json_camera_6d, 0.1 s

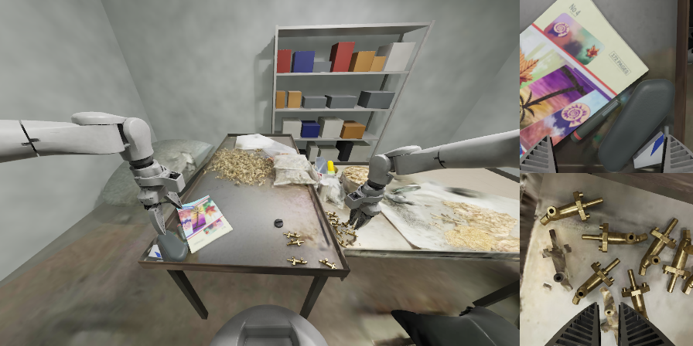R 448 248 710, 1 84 54, -23 -52 82, 19. L -336 174 570, 2 84 54, -5 54 -84, 110. Base. Camera 573, -1 -84 -54
{"right": {"position": [0.448, 0.248, 0.710], "rotation": [-0.973, 0.134, -0.190, -0.232, -0.524, 0.819], "gripper": 0.019}, "left": {"position": [-0.336, 0.174, 0.570], "rotation": [0.998, 0.016, -0.053, -0.053, 0.544, -0.837], "gripper": 0.110}, "base": [0.000, 0.000, 0.000]}

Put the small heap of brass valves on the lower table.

{"right": {"position": [0.448, 0.249, 0.710], "rotation": [-0.973, 0.134, -0.190, -0.232, -0.524, 0.819], "gripper": 0.020}, "left": {"position": [-0.336, 0.174, 0.569], "rotation": [0.999, 0.015, -0.052, -0.052, 0.544, -0.838], "gripper": 0.110}, "base": [0.000, 0.000, 0.000]}
